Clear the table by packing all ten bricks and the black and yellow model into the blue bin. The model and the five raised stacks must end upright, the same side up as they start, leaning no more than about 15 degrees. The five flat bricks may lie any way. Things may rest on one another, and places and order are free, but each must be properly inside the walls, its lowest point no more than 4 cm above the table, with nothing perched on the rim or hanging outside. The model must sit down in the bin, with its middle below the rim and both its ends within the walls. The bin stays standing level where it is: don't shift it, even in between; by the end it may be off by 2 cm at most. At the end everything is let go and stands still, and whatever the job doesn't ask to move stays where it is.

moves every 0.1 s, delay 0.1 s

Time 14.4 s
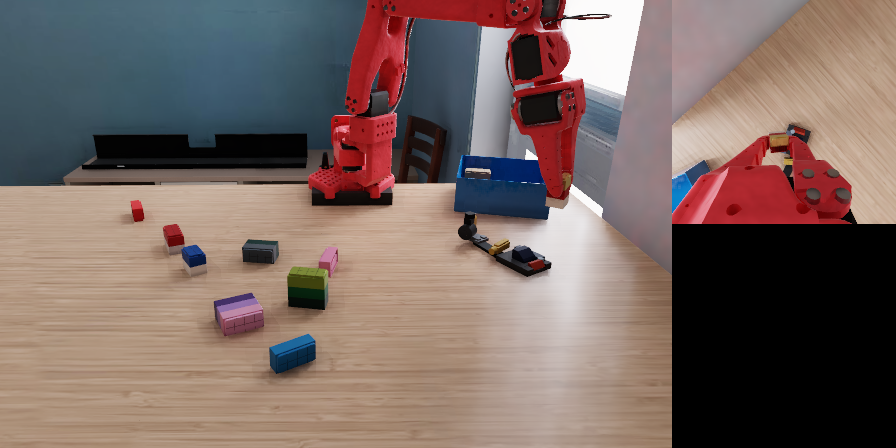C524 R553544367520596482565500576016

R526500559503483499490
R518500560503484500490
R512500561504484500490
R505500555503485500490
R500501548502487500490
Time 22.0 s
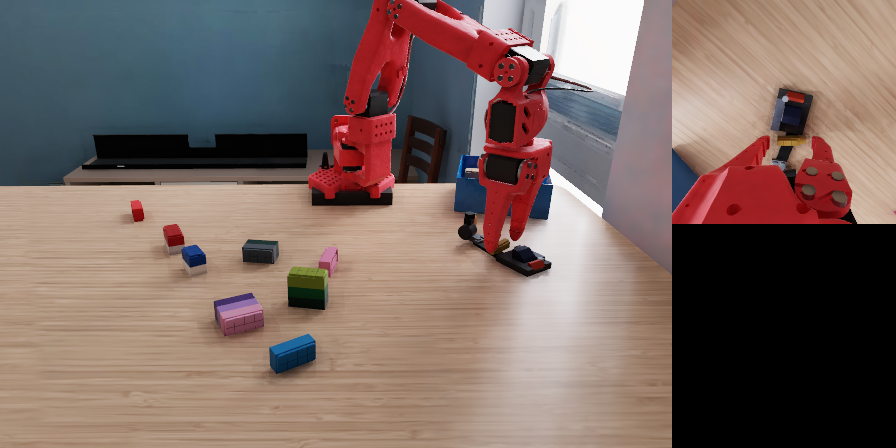C524 R542559369502600498574500567037

R495505499501503501482
R495503499501502501484
R497499499501502501490
R498494499500502500493
R500489501500495500493
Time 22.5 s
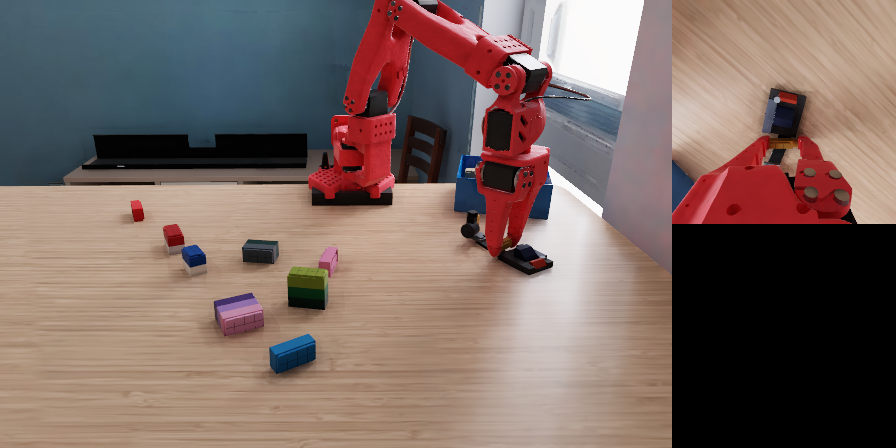C524 R541560369502600499575500566025

R501486503501489501493
R506476505499477500490
R508469509499467500490
R511472511499458499504
R512479514499452500500
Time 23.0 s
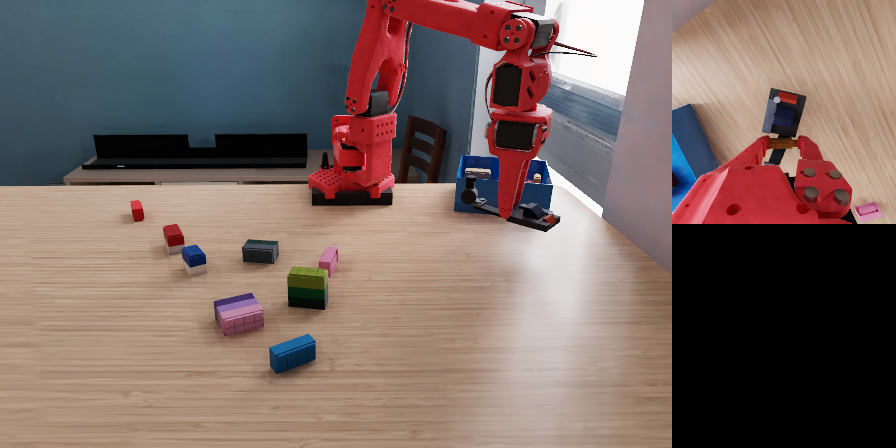C524 R543550372501600500543500590025

R512490516499450500490
R512497516499449499490
R510500517499450500504
R508501518500450501500
R507500519499450501500
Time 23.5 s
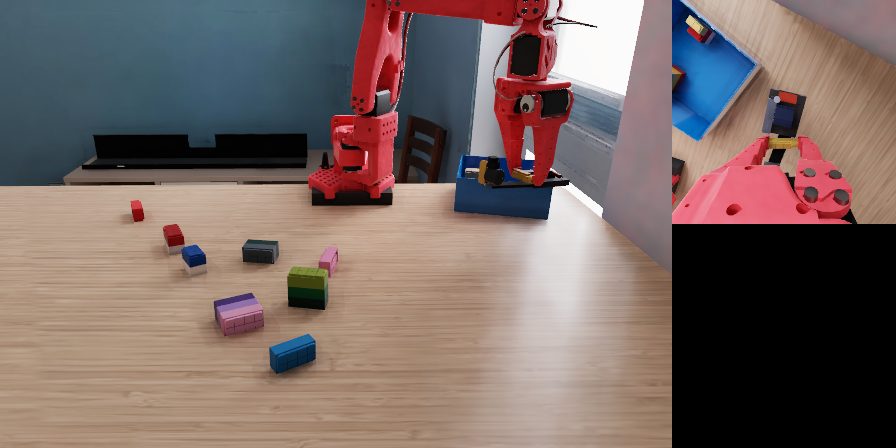C524 R549546381502600499450502587025

R507501520499450501490
R506501519499450501490
R505500519499450501504
R503500520499450501500
R502500520499449501500
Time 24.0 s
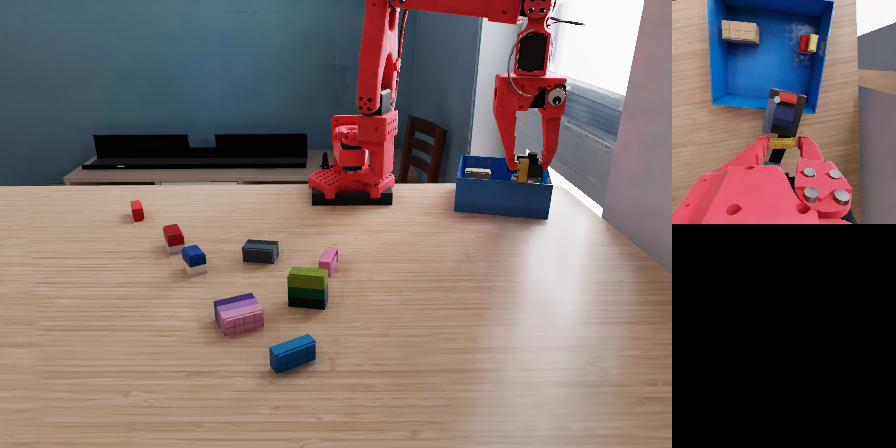C524 R553546391502600500400502508025

R501500520499450500490
R500501520499450500490
R499501519499449501504
R498501518499450501500
R497502516499457501500
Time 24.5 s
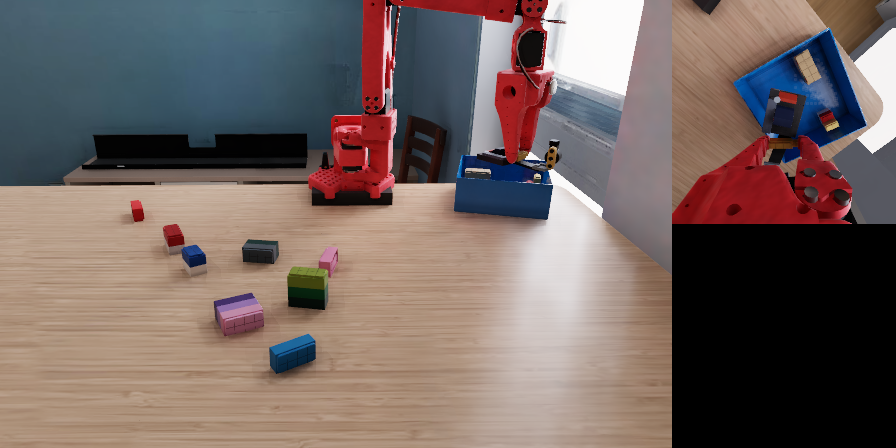C524 R553546401502600500438501422025

R497502514499463500490
R498503509500475500490
R498504505500485501504
R498503502500494501500
R499501501500499501490
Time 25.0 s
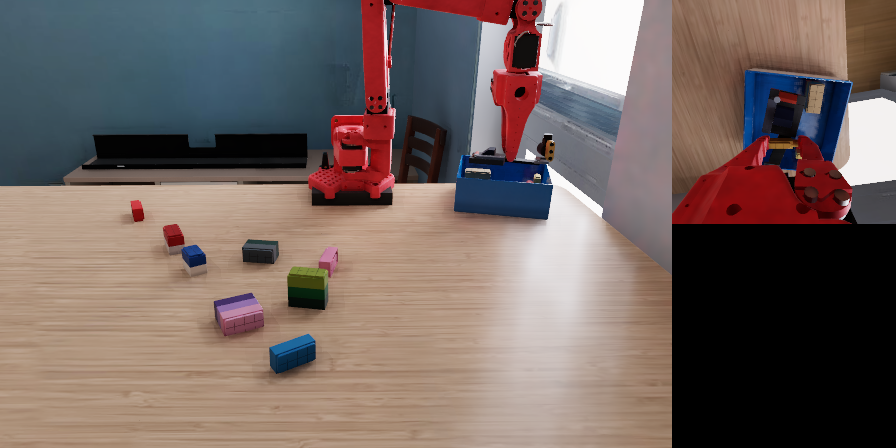C524 R552547406502600500483500401025

hold
R499501501500500501504
R497505501500499501500
R495509501500498501500
R495512501500498502490
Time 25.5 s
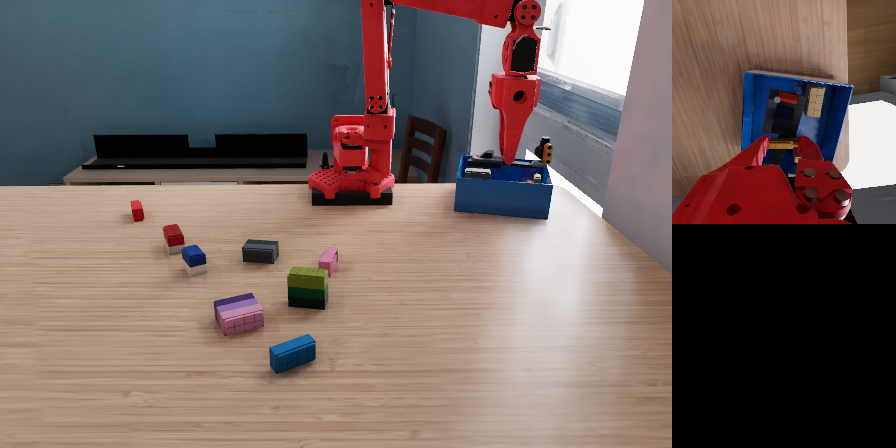C524 R551548406502600500485500401025

R496513501
R498513500500499502504
R499512500
R498513500500500502490
R497513500
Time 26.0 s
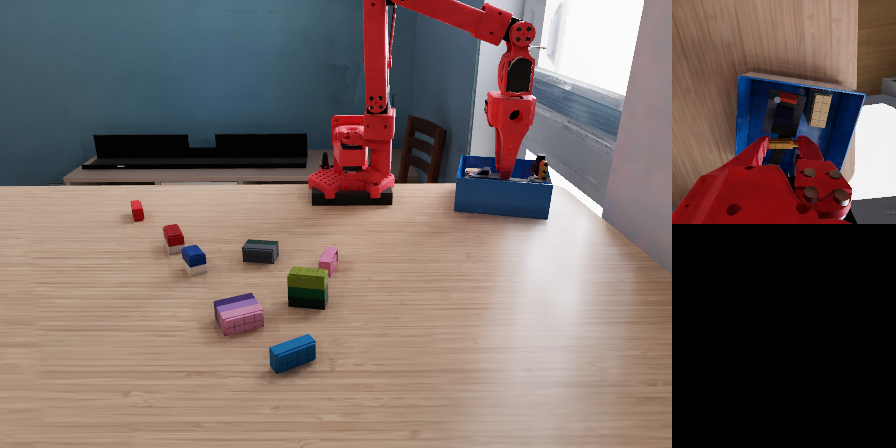C524 R551554406502600500486500401025

R498513501500501501504
R499512501
R498509501
R498507500500501502490
R499504500
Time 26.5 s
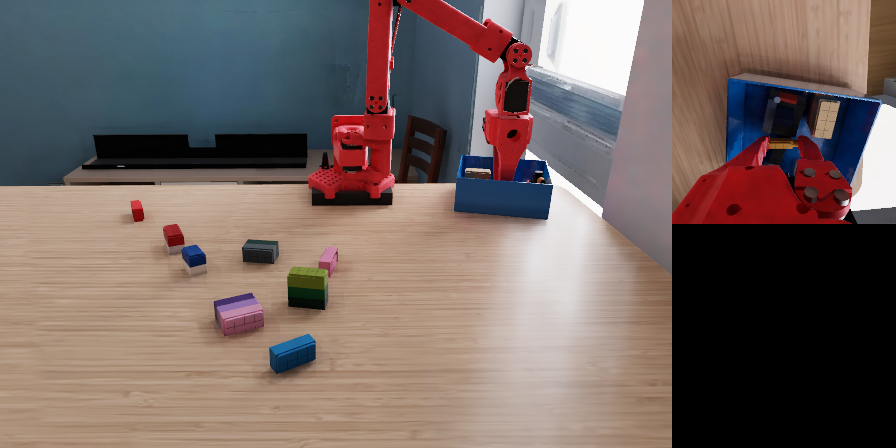C524 R551559406502600500487500401025

R499502500500500501504
hold
hold
R499501500500501501490
hold
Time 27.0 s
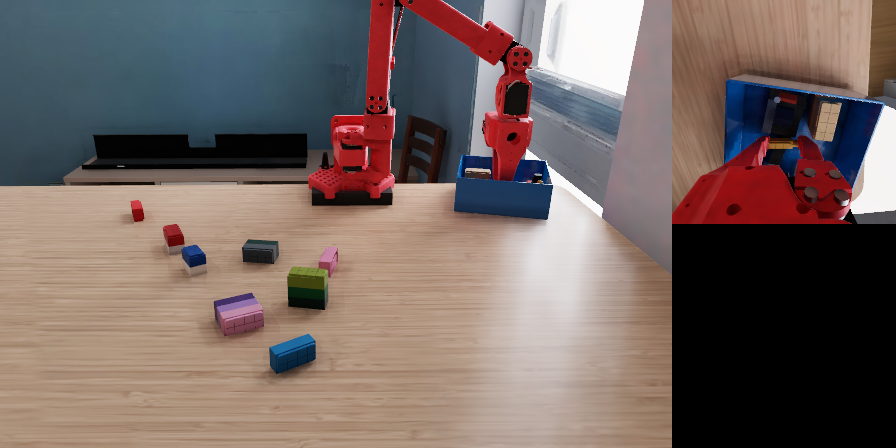C524 R551559406502600500487500401025

R499501500500500501504
hold
hold
R500500499500500500514
R499500498500499500505
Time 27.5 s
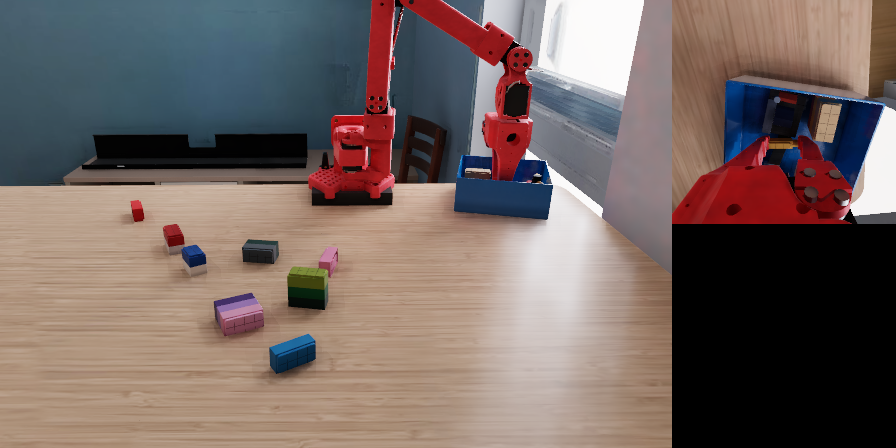C524 R551560406501600500487500401026

R500492499
R501484499
R501474499
R502468499
R502477494500507498500
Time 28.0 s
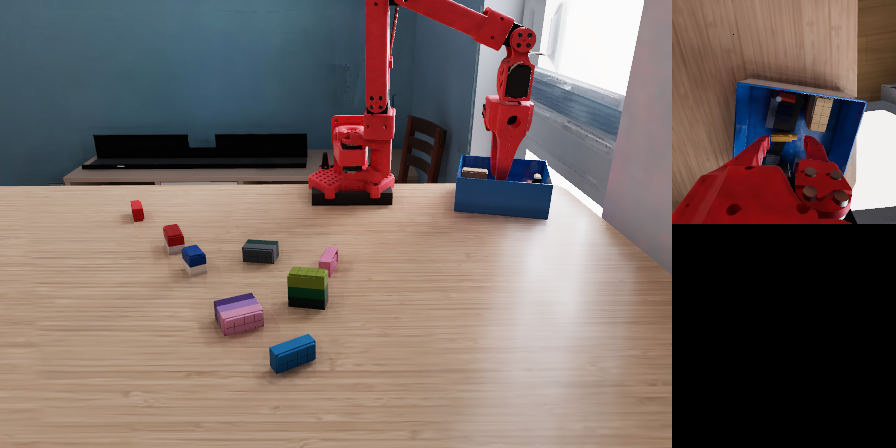C524 R550553406498600500487500401030

R502487489500514499500
R501494477500527500500
R501497467500538500500
R495499458500547501500
R492500453500552501500
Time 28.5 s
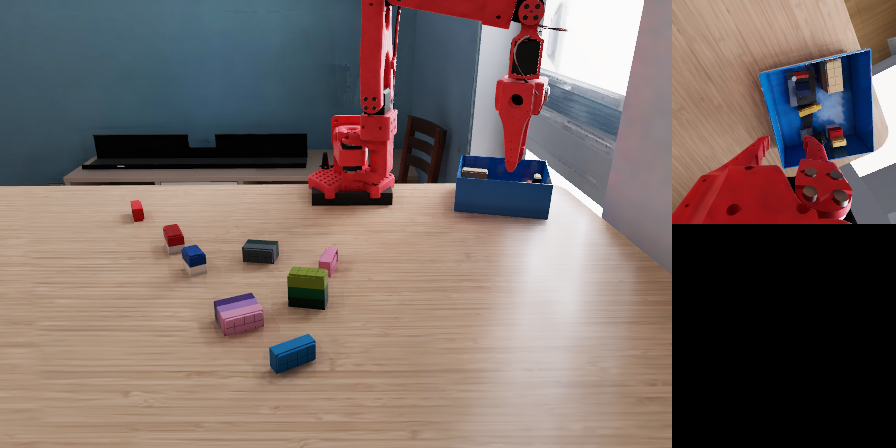C524 R551548396501600500445500417030

R485500452501553501500
R480500453501553501500
R475499454500554501500
R470500455500553501500
R463500458500553501500
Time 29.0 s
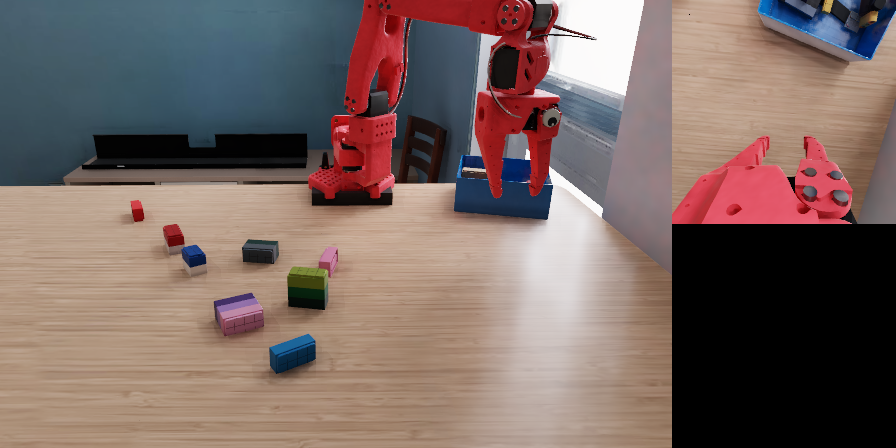C524 R542548371500600501400500501030

R458500461501554501500
R453499466501554501500
R450500471501553501500
R445500476501554501500
R442501481501553501500
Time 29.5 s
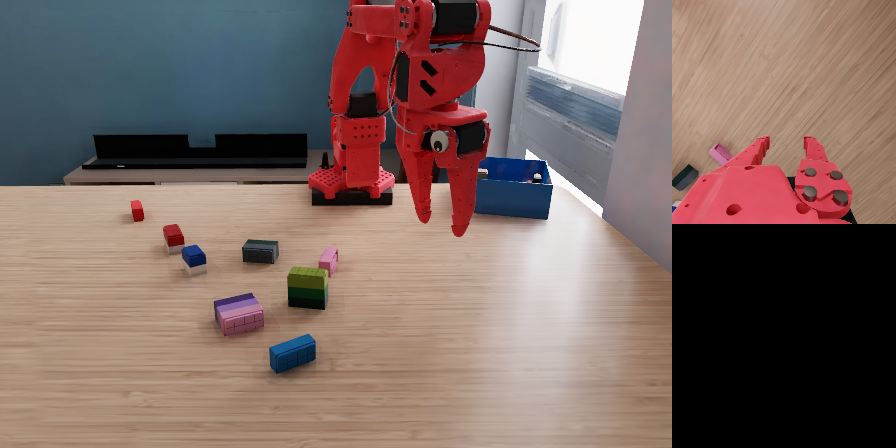C524 R519548352500600502447498585030

R446506486499548501500
R452512491499541501500
R467512496500528500500
R478510500500517500500
R490505500500507500500
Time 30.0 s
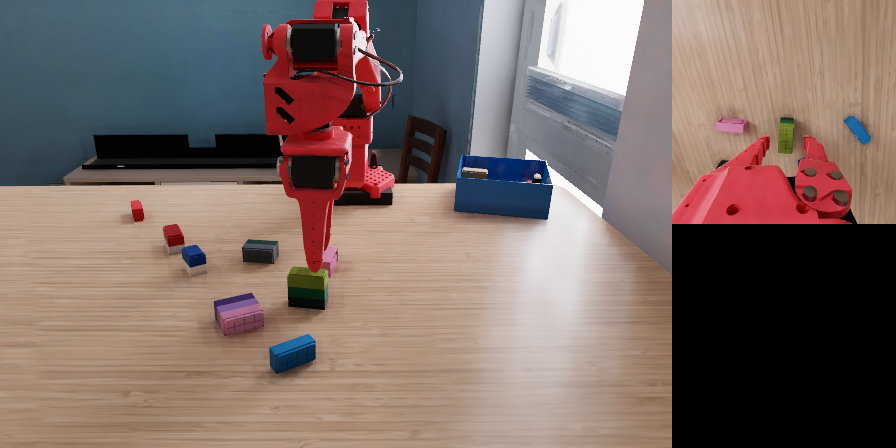C524 R496552347501600503516497599030

R496502501
hold
hold
hold
R498503500500502500500
R498507500
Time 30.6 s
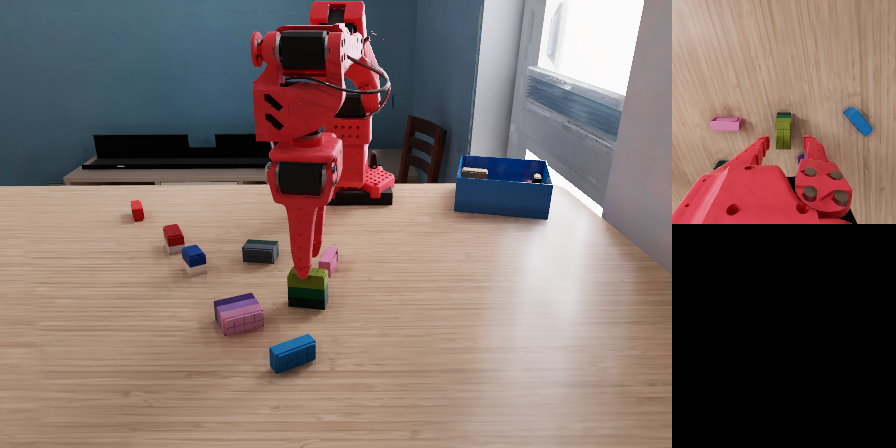C524 R494553347501600502520497598030

R499510502
R499510502
R499506498499501500492
R499502495496501501492
R499501496496500501481
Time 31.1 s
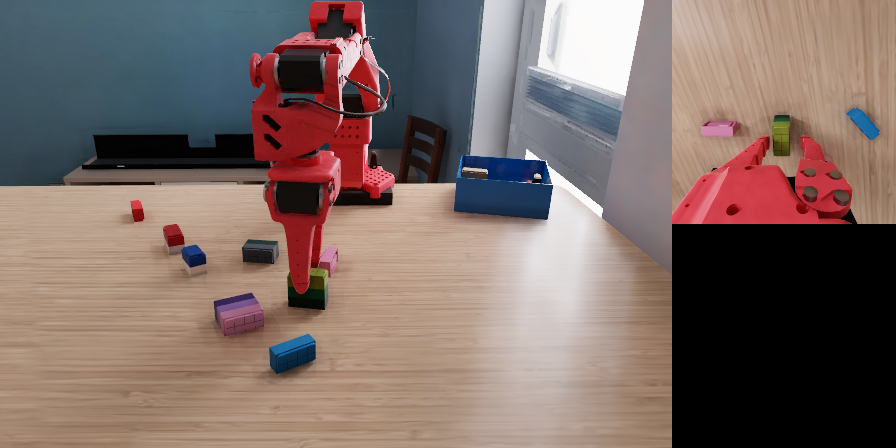C524 R494557346501600501522499598026

R499500499499500500485
R499497500499500500491
R500495501501500500493
R501488500500500500493
R502484499499499500493
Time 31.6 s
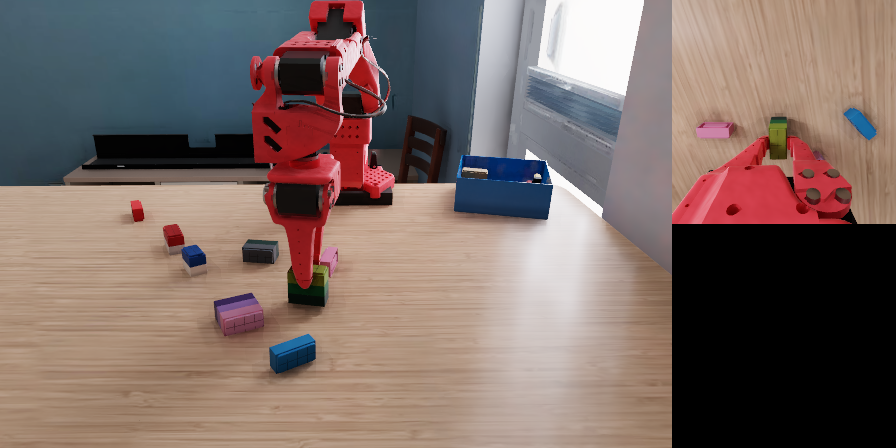C524 R494556346501600500522499598016

R514475499
R524466498
R545472502497499500490
R558482508497501500490
R566491517
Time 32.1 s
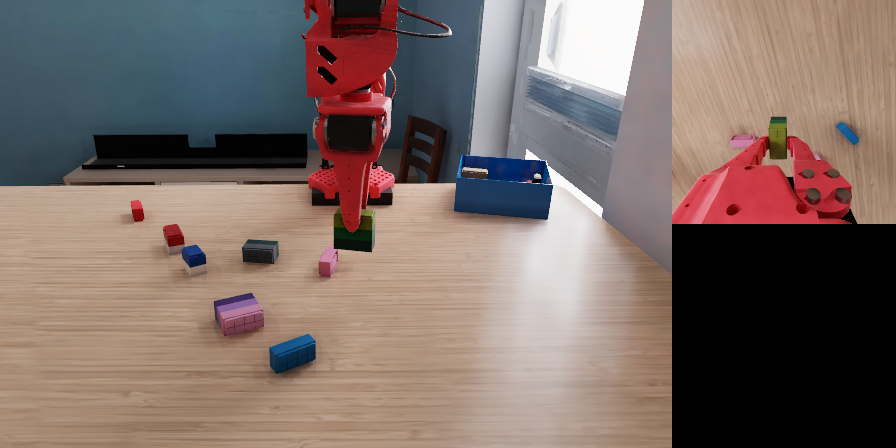C524 R507544348501600499525501597016

R567496522500499500490
R564498533501499500490
R558498540
R551498546500499499490
R546499551
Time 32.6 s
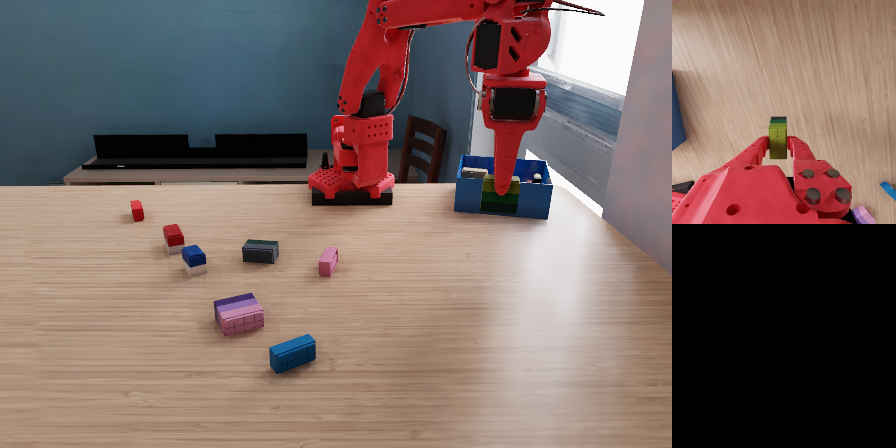C524 R539542363501600500527500596016

R536499556500499499490
R530499559500499499490
R521499560500499500490
R514499561500499500490
R505500555500499499490
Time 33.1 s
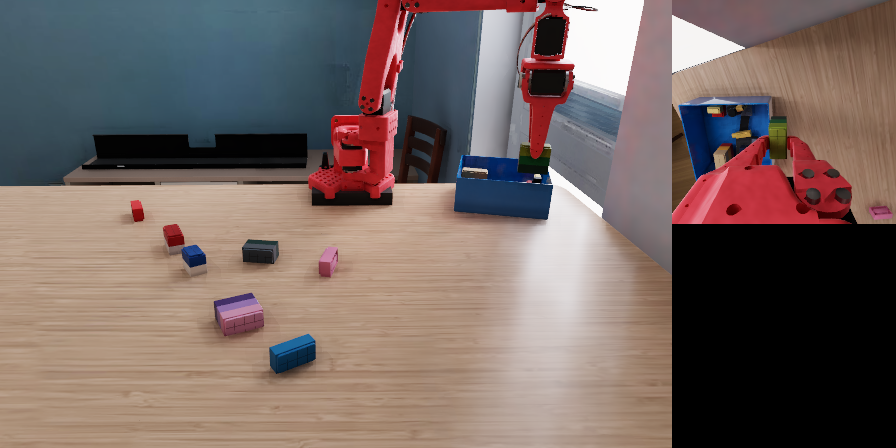C524 R555542393500600500530500595016

R500502548
R498502532500499499490
R498503519
R499502509
R499500504
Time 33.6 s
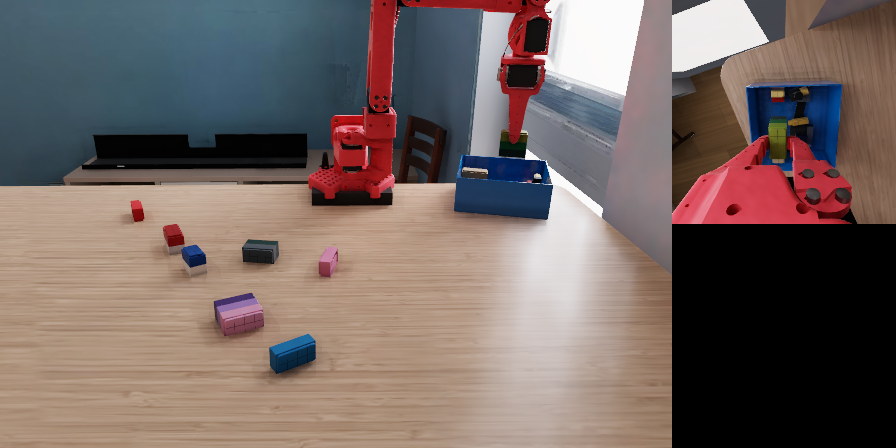C524 R555544411501600500530500595016

hold
hold
hold
hold
hold
hold
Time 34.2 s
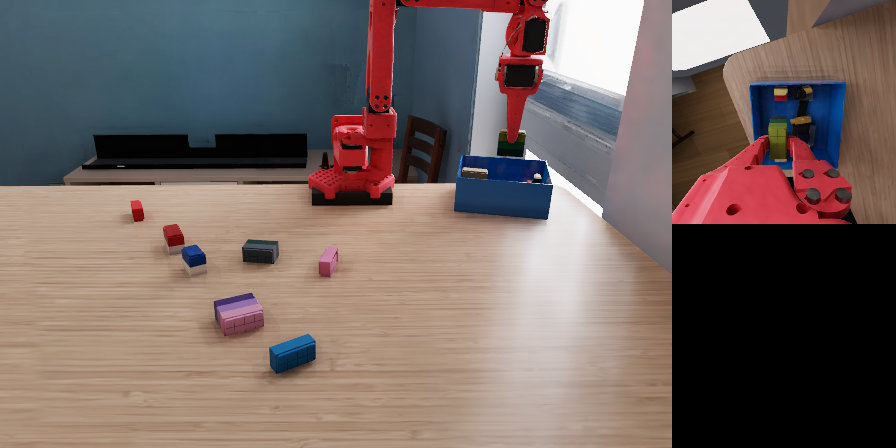C524 R554544411501600500529500596016

R500504500500499500490
R499509500500497500490
R498514500500498501490
R498517499500501502490
R499518499
R499518499
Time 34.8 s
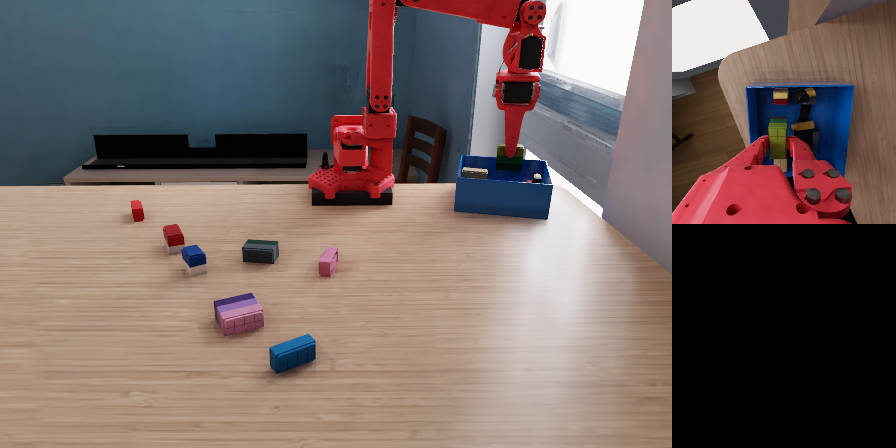C524 R555549411502600500529499596016

R499518499
R498518498
R498513498
R499507499
R500503499
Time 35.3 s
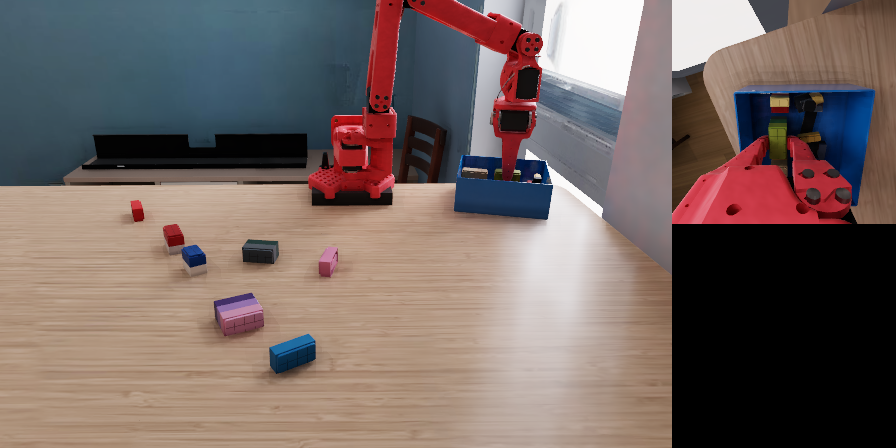C524 R555557411502600500529499596016

R499502499
hold
hold
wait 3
R501500500500500500514
R502499501500501499500
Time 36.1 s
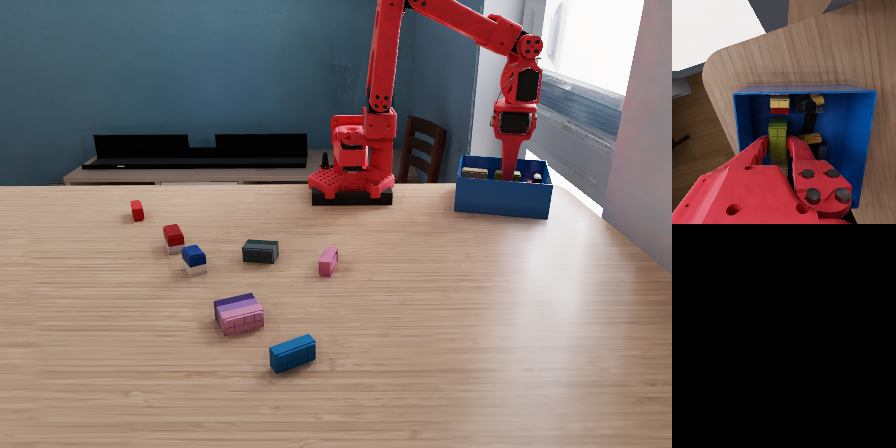C524 R555557411502600500529499596017

R501491501
R500483501500500499493
R501477501500500499491
R503473501500500498494
R503482494500498498500
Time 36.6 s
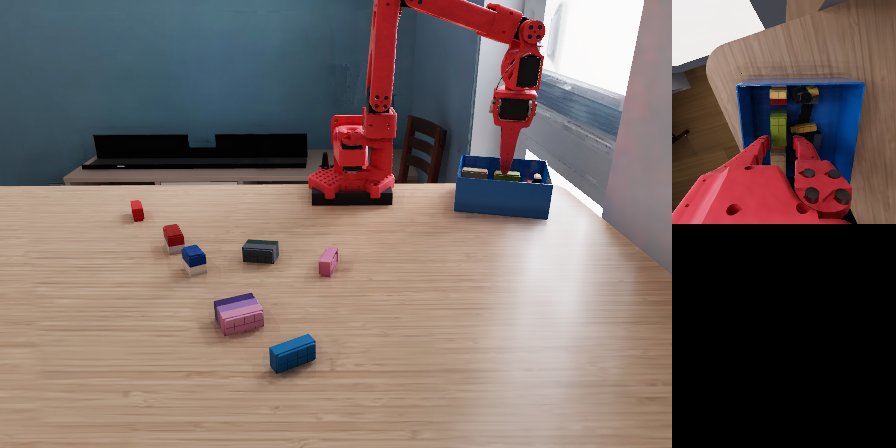C524 R553552411499600500529500596021

R503493487500496499500
R501497472500494500500
R501497460500492499500
R493498449500492499500
R487498442500491499500
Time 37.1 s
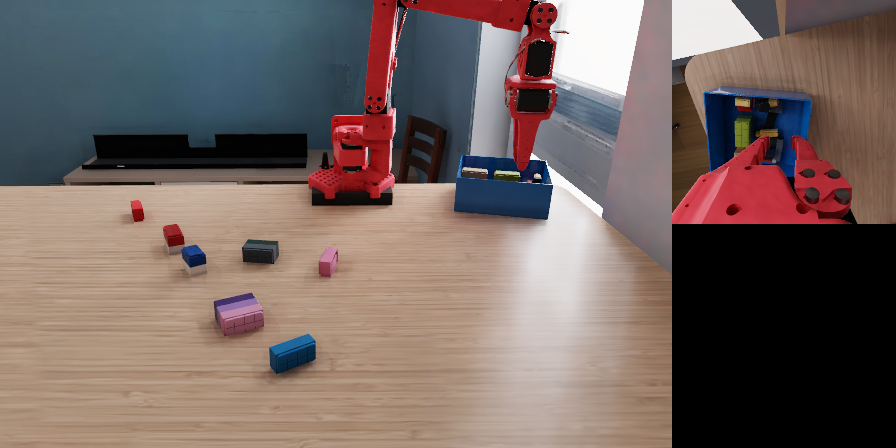C524 R554549398500600500518500598020

R478498442500491500507
R472498444500490500507
R463498448500490499507
R457499453500491499500
R450499459500491499500
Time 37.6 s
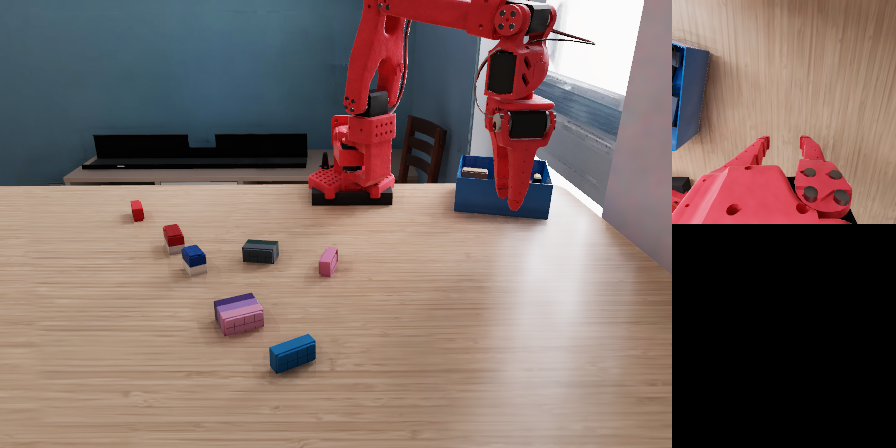C524 R539549369500600500496500600028

R445499464500490499500
R440498473500490499505
R435498479500491499505
R432498489499491499505
R431499497499490499500
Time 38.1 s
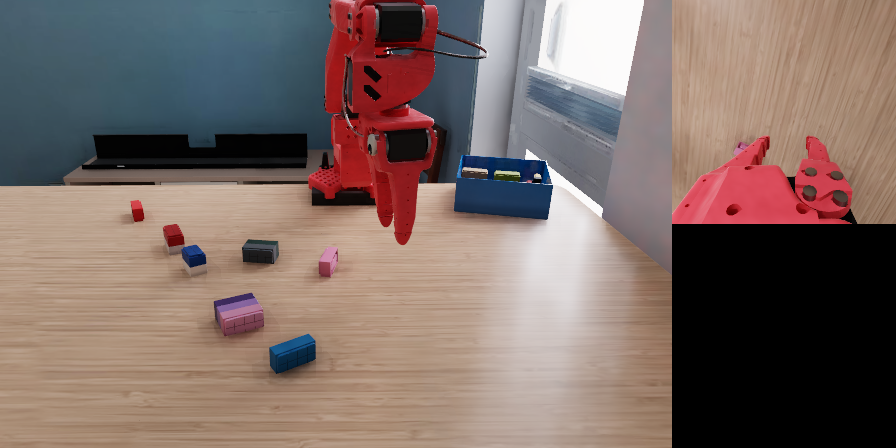C524 R508549353500600501474499597033

R431499507499490499500
R431501515500491499500
R440508520499492500500
R449515523498493500500
R466514518499495500500
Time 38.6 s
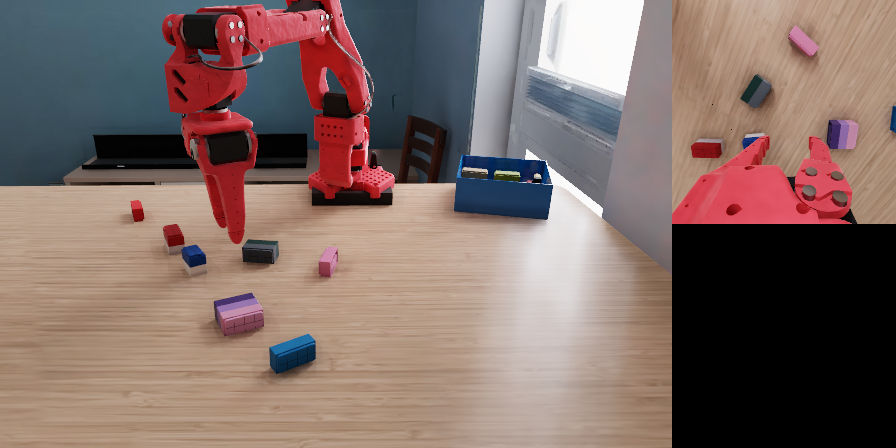C524 R474551359501600500455500589035

R480511513500498500500
R492504505
R498501502
hold
hold
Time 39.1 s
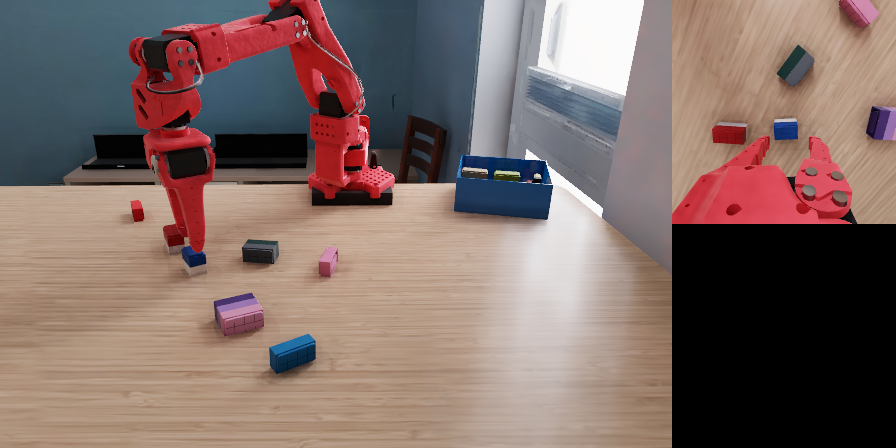C524 R466555364501600501453500588035

R500503500
R500507500
R501508500
R501508499
R502506497500498500495
R504505496500497500495
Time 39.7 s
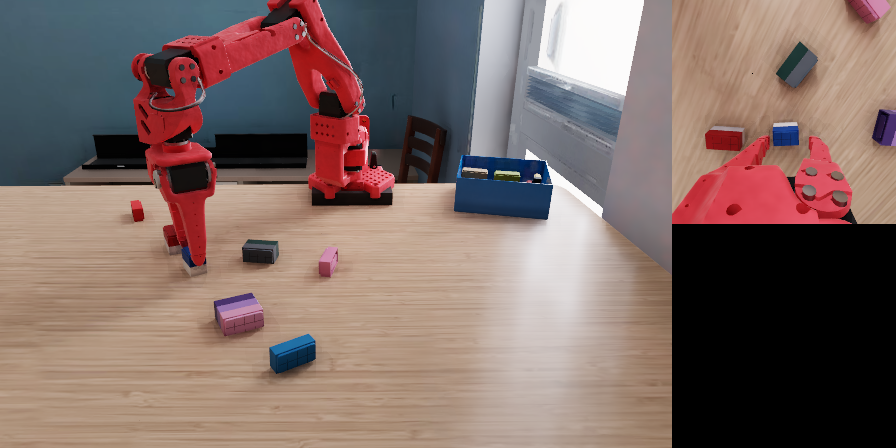C524 R466559363501600500452500588034

R503502496499497501482
R503500497499498501484
R501495497499499501490
R500492497499499501492
R500487497499500501493
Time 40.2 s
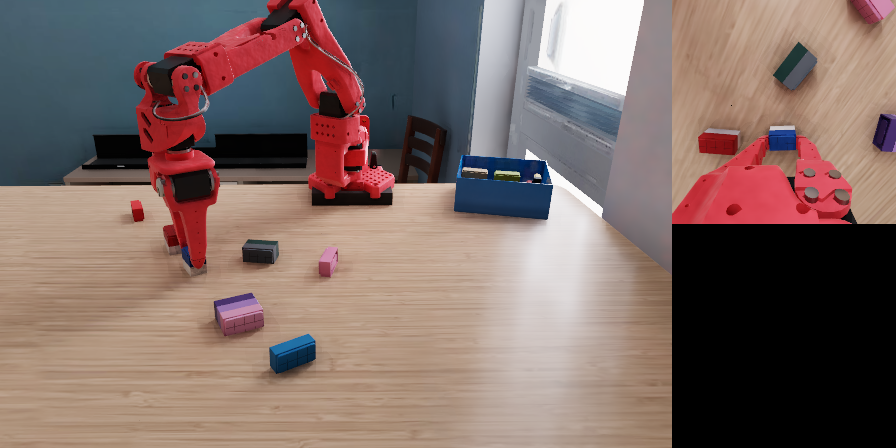C524 R467560363501600501451500587023

R501483497499501501493
R510473491498499502490
R519467486498496501490
R535470479498492502490
R549477477498490501490
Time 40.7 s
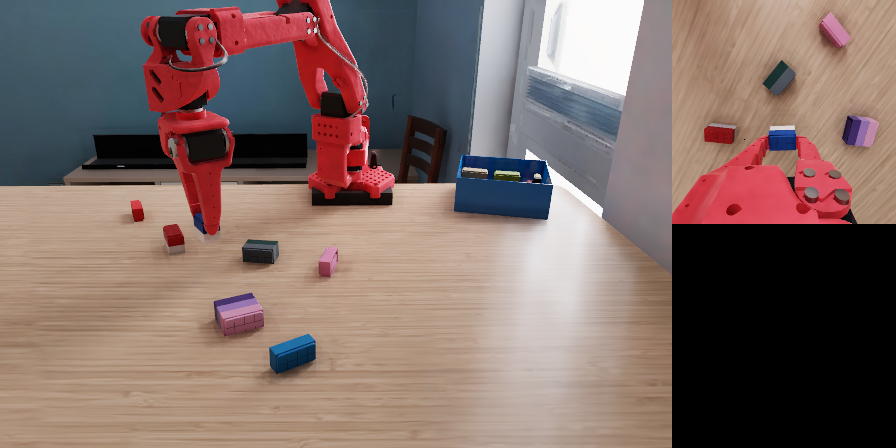C524 R473550360501600501447500585023

R562487480498487501490
R568494484498487501490
R570498495499486500490
R570498502498486500490
R568496512498487500490
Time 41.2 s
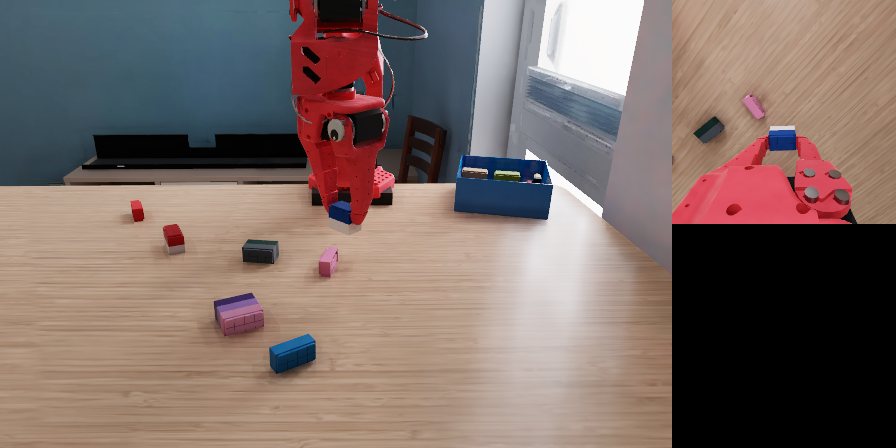C524 R506545354501600501431500572023

R565497520499487500490
R561498528499486499490
R556498534499486499490
R549497541499486499490
R545498545499486499490
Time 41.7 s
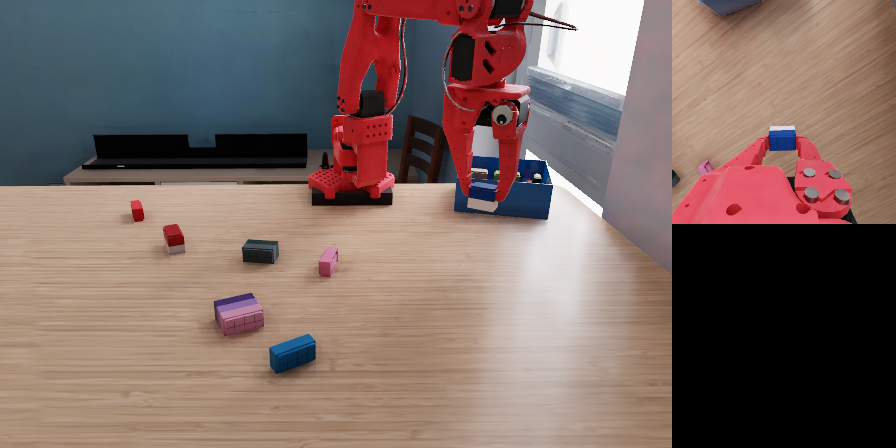C524 R537545367500600500416500554023

R537498550499486499490
R532498553499487499490
R522499548499488499490
R514500544500489499490
R508501530500493499490
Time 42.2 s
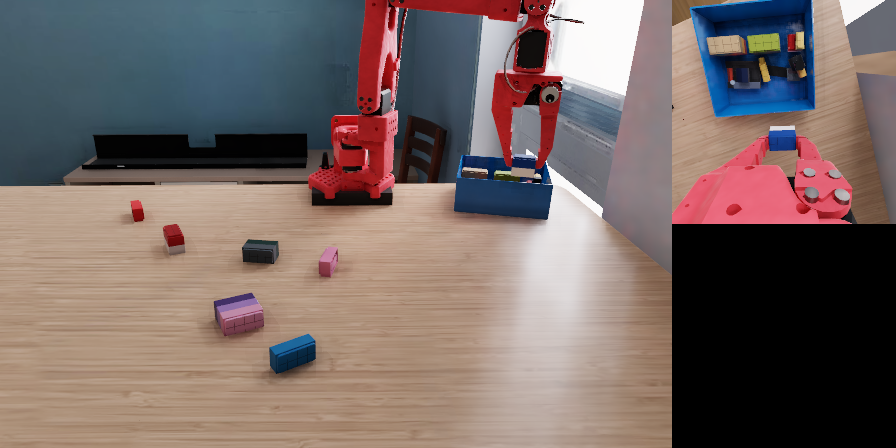C524 R552545392500600500406500534023

R505501519500495499490
R502500509
R501499504
hold
R502498501
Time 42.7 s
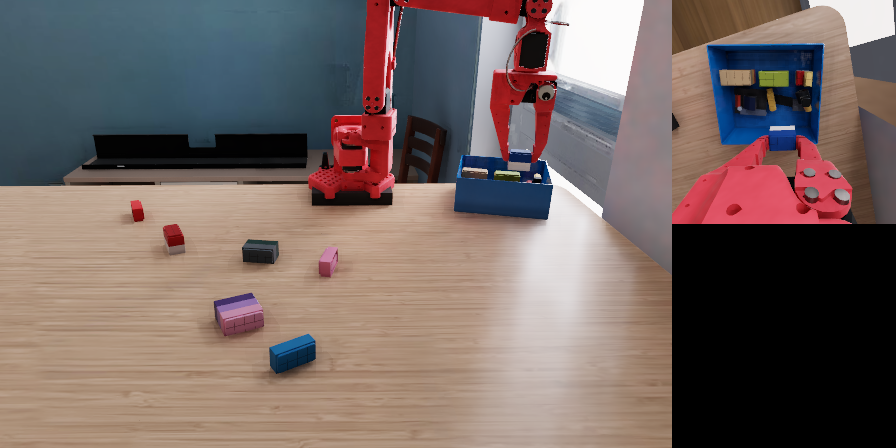C524 R554546399500600500404500529023

R502498501
R501498501
R501498501
R501499500
hold
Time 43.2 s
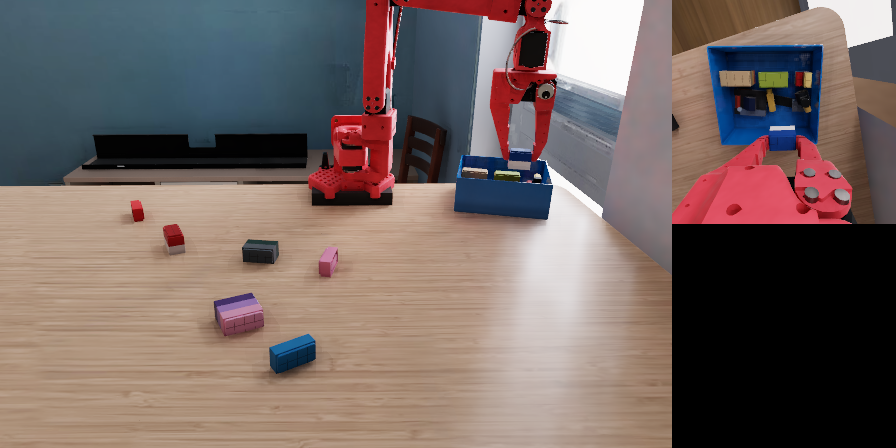C524 R554546399500600500404500529023

hold
R499505500
R499509500
R497514499
R497518496500499501490
R497519496
R497518496
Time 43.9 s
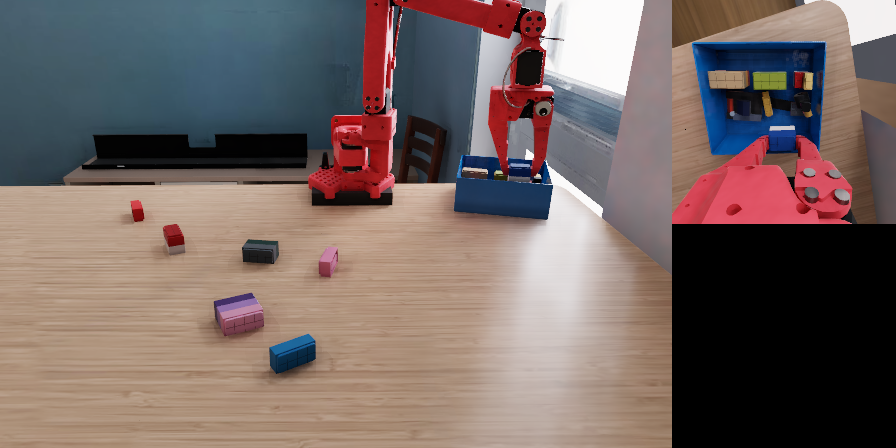C524 R554551399503600499404503529023

R497518498
R498518498
R498513499
R498508499
R499504499
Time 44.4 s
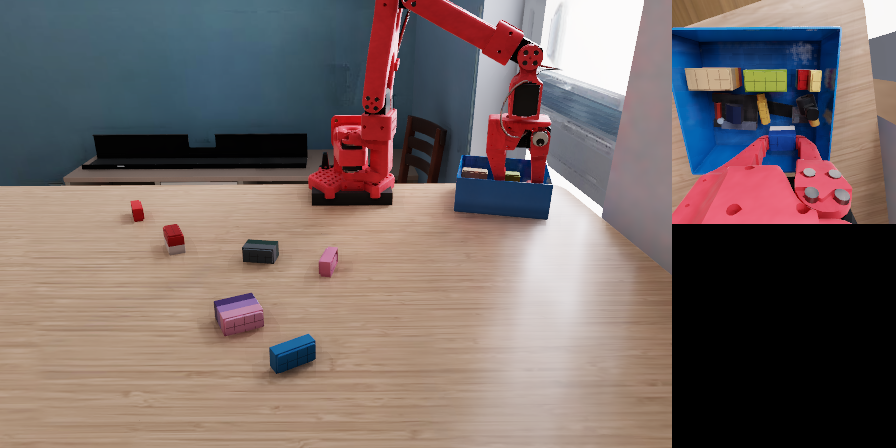C524 R554559398502600500404502529023

R498502499
R498501499
R498501499
R499501499
hold
R498501500
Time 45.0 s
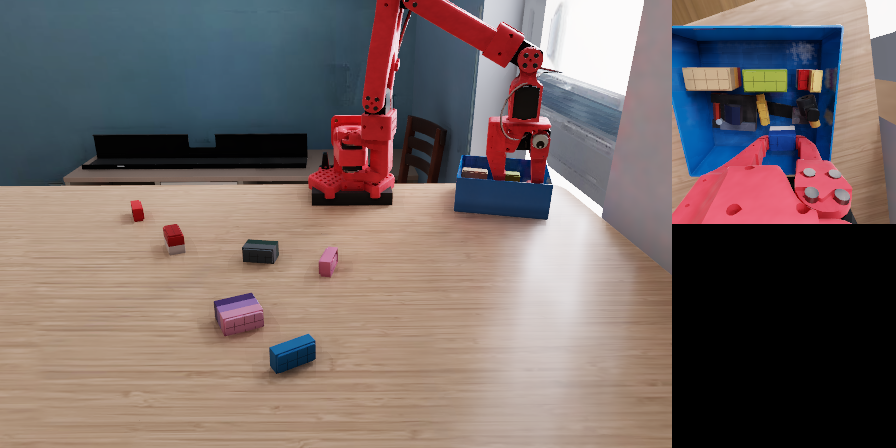C524 R554559398502600500404502528023

R499501499
R500499499500500500514
R501498499500501498505
R501490500
R501483501
R502473500
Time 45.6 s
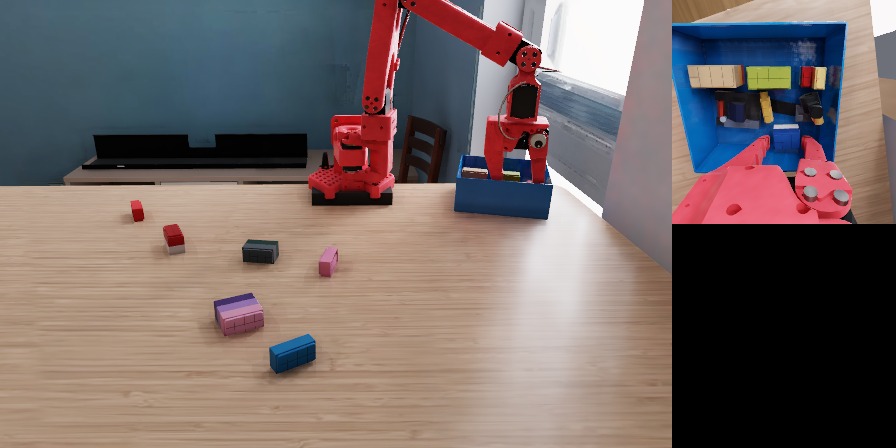C524 R553558398500600500404500529028

R503467500
R503473498
R503482495
R497492483500504500500
R493498473500507501500
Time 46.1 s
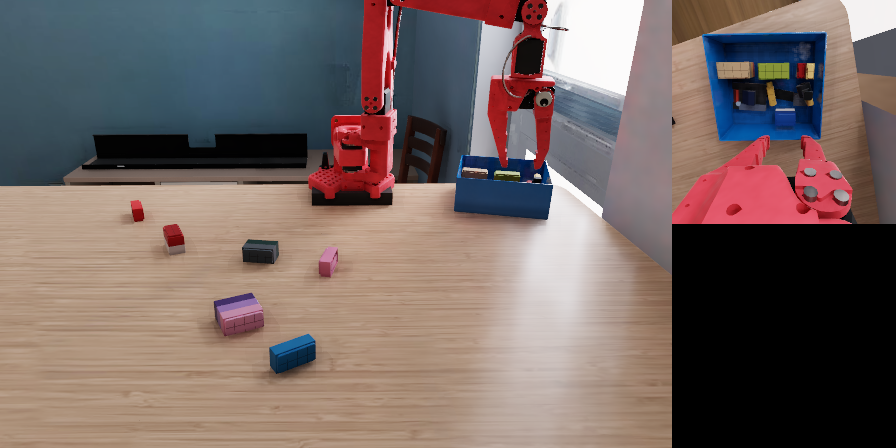C524 R553547396501600500405501530028

R484499460500510500500
R476499451500513500500
R466498449500515499506
R460498451500515499506
R453498458500515500507
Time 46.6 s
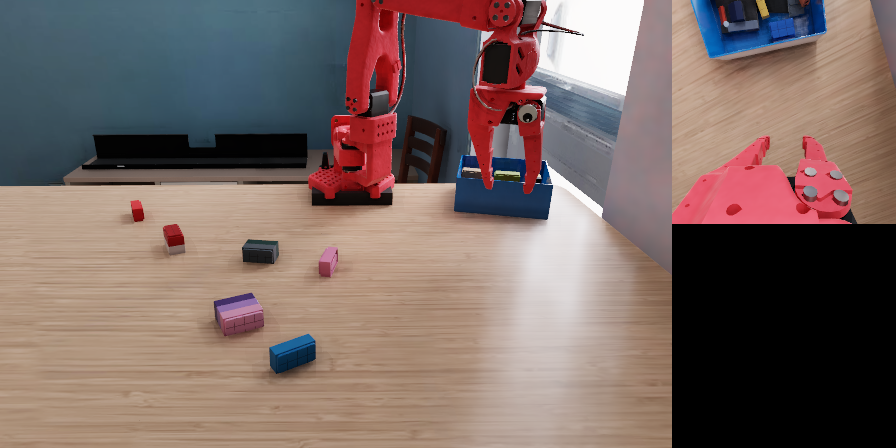C524 R540547373500600500413500548031

R447499463500515500500
R441499471500515500500
R438499478499515500500
R435498488499516500505
R433499495500515500505
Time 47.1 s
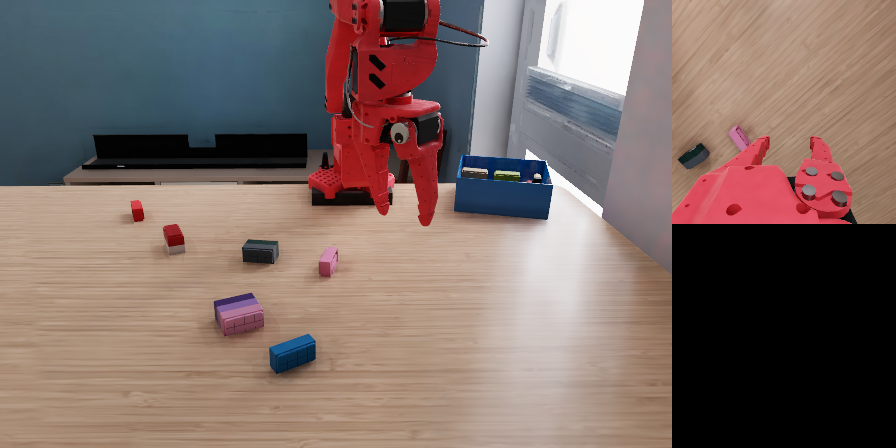C524 R510547358501600501428500570037

R433498505500515500505
R433499513500515500500
R434501521498515501500
R436505529498515501500
R446512534499514501500
